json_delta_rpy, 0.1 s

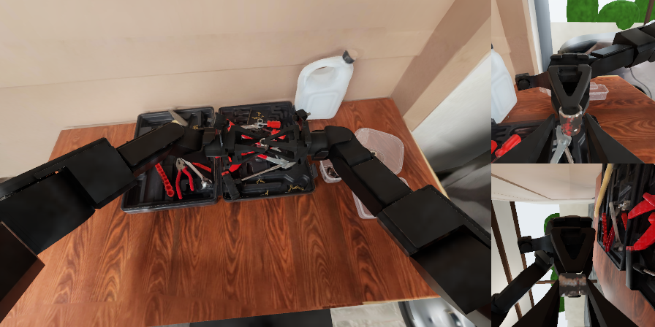R 521 -19 165, 0 100 0, -1 0 -100, 26. L 521 2 165, 0 -100 0, -100 0 0, 32. Base. Camera 214 21 617, 49 3 -87, 0 -100 -4

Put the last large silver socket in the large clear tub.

{"right": {"position": {"x": 0.1, "y": -10.7, "z": -2.8}, "rotation": {"roll": -1.1, "pitch": 0.1, "yaw": 0.0}, "grip": 0.11}, "left": {"position": {"x": -0.7, "y": 0.3, "z": 1.4}, "rotation": {"roll": -0.4, "pitch": 0.1, "yaw": -0.2}}}
